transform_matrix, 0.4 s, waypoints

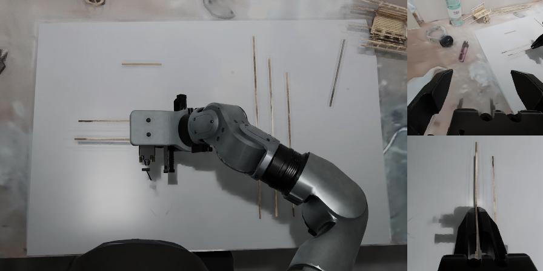R 250 7 43, -3 59 -81, 100 3 -2, 2. L 156 281 181, 77 -30 -57, -34 -94 3, 82. Camera 143 13 848, 14 -12 -98, 2 -99 12
right matrix: -0.017 0.999 -0.033 0.250 0.806 0.033 0.592 0.007 0.592 -0.017 -0.806 0.043; gripper: 0.002
left matrix: 0.542 -0.342 0.768 0.156 -0.168 -0.939 -0.299 0.281 0.823 0.033 -0.567 0.181; gripper: 0.082

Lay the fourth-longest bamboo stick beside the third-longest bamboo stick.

right matrix: 0.259 0.948 0.182 0.246 0.749 -0.317 0.582 -0.056 0.610 -0.014 -0.793 0.051; gripper: 0.000
left matrix: 0.542 -0.341 0.768 0.156 -0.169 -0.939 -0.298 0.281 0.823 0.032 -0.567 0.181
